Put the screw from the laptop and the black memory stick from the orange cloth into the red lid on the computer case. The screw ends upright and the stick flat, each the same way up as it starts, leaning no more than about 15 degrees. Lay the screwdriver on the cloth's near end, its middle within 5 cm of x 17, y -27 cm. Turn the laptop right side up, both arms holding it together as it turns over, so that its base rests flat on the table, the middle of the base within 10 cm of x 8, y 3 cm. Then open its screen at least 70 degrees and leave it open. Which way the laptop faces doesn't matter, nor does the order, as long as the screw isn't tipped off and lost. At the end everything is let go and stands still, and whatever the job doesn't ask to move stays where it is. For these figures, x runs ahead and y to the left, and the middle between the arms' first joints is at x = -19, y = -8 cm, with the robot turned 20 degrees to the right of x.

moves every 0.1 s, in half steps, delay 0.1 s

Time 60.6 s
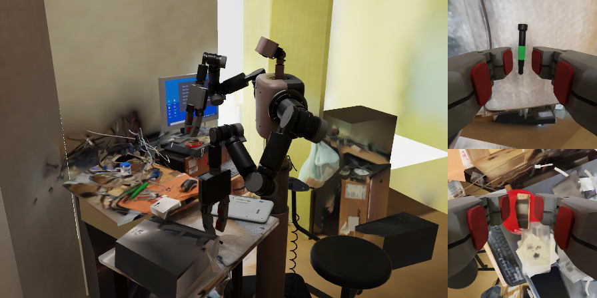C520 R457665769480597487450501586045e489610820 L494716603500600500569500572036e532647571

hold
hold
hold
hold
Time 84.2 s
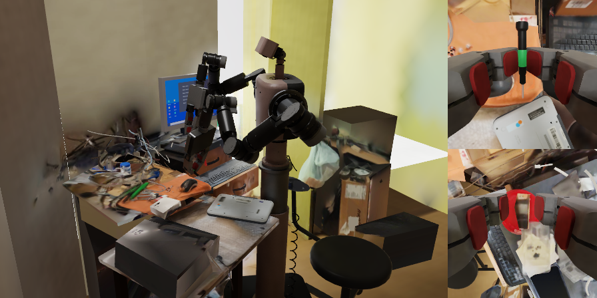C520 R457665769480597487450501586046e489610820 L464688696477591535568489572013e513630618

L497502510502500502500
L497502508
L499502506
L499500506
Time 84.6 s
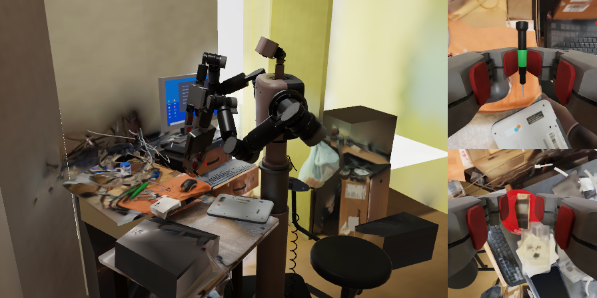C520 R457665769480597487450501586046e489610820 L463688699476590536569490572013e513630619

L497500506502502500500
L497502506
L498502504
L499500506
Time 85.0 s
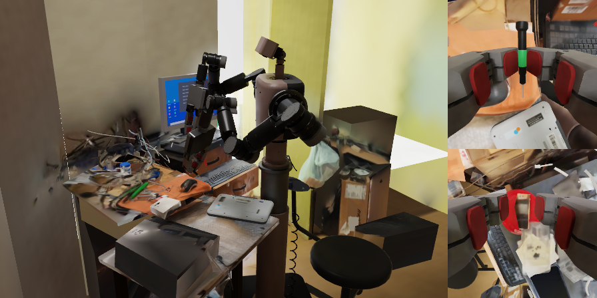C520 R457665769480597487450501586046e489610820 L463689700476590537569490571013e513630619

L499500506
L498500504
L498500504
L500500504500500502500
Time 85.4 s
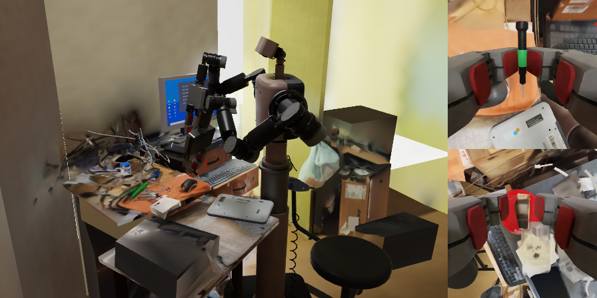C520 R457665769480597487450501586046e489610820 L463689701476590537569489571013e513630620

L500502504e506508505
L500502504
L499500506
L497500506
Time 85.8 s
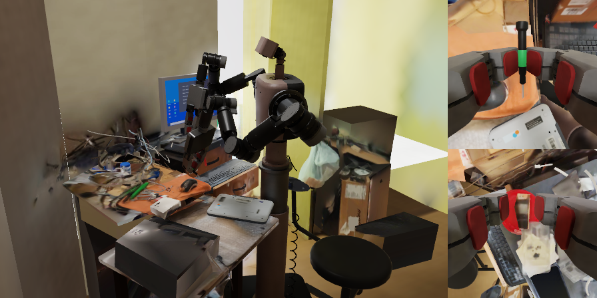C520 R457665769480597487450501586046e489610820 L463689702475590537569490571013e514630621

L500500504502500502500
hold
hold
hold
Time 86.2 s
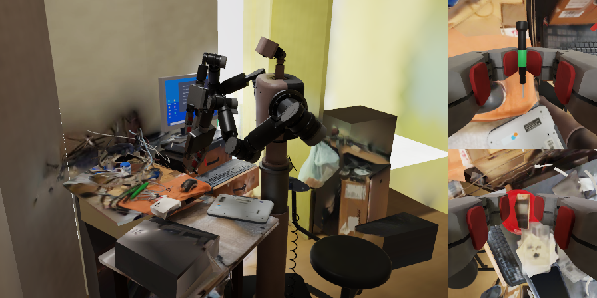C520 R457665769480597487450501586046e489610820 L463689704475589538570490571013e514631621

hold
hold
hold
hold
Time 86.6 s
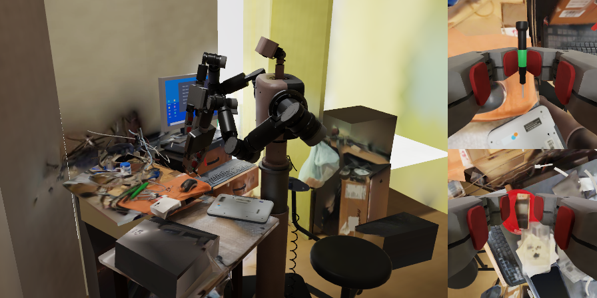C520 R457665769480597487450501586044e489610820 L462689703475589538570490571013e514631621

hold
hold
hold
hold
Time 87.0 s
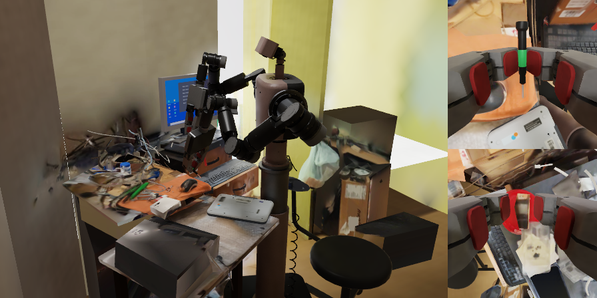C520 R457665769480597487450501586043e489610820 L462689703475589538570490571013e514631621

hold
hold
hold
hold
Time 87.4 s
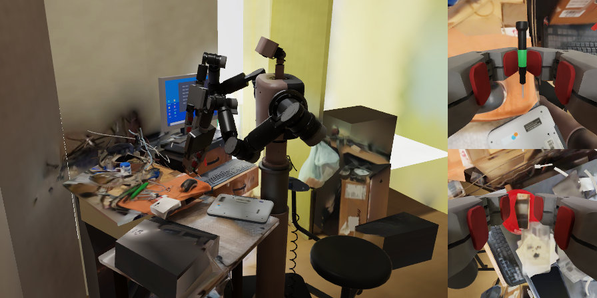C520 R457665769480597487450501586044e489610820 L462689703475589538570490571013e514631621

hold
hold
hold
hold
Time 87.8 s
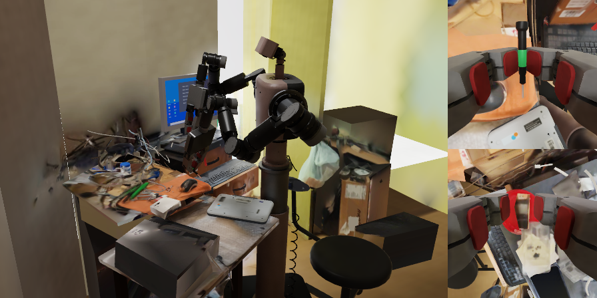C520 R457665769480597487450501586044e489610820 L462689703475589538570490571013e514631621

hold
hold
hold
hold
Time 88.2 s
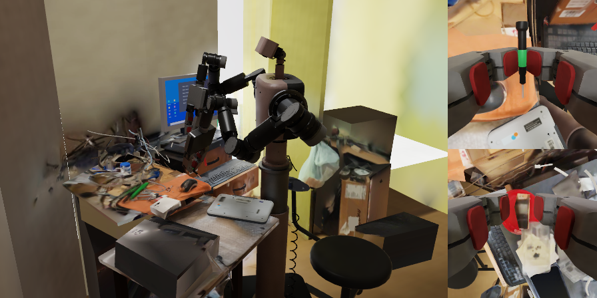C520 R457665769480597487450501586044e489610820 L462689703475589538570490571013e514631621

hold
hold
hold
hold
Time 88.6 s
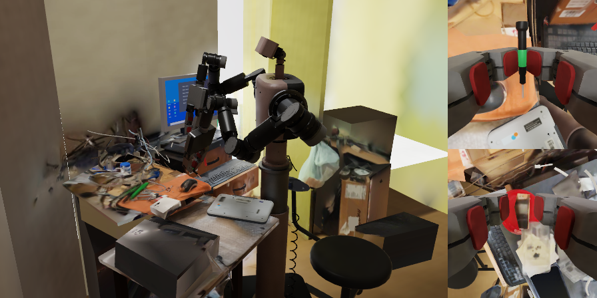C520 R457665769480597487450501586044e489610820 L462689703475589538570490571013e514631621

hold
hold
hold
hold
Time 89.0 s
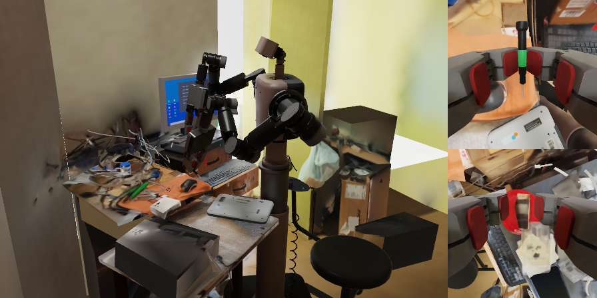C520 R457665769480597487450501586045e489610820 L462689703475589538570490571013e514631621

hold
hold
hold
hold
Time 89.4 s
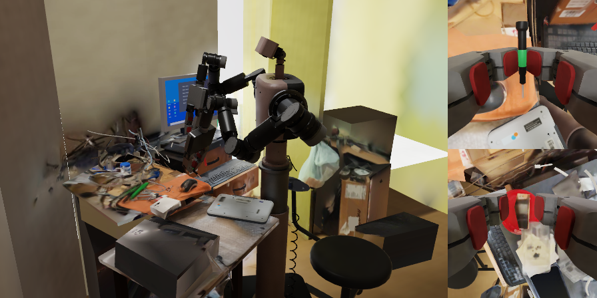C520 R457665769480597487450501586046e489610820 L462689703475589538570490571013e514631621

hold
hold
hold
hold
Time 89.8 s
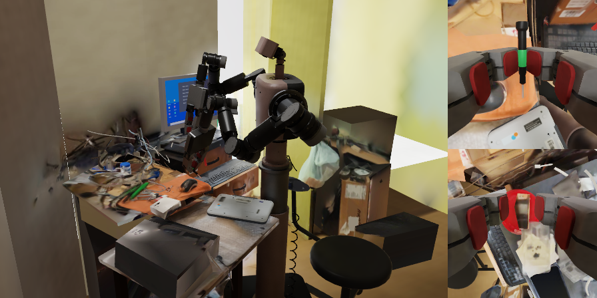C520 R457665769480597487450501586046e489610820 L462689703475589538570490571013e514631621

hold
hold
hold
hold
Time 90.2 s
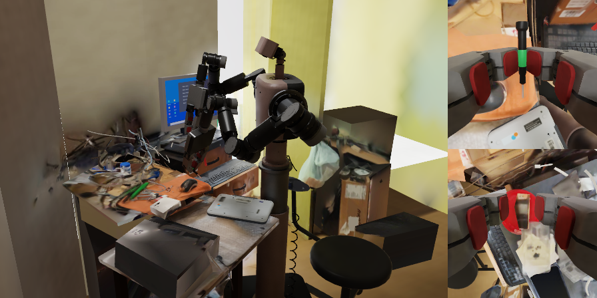C520 R457665769480597487450501586047e489610820 L462689703475589538570490571013e514631621

hold
hold
hold
hold
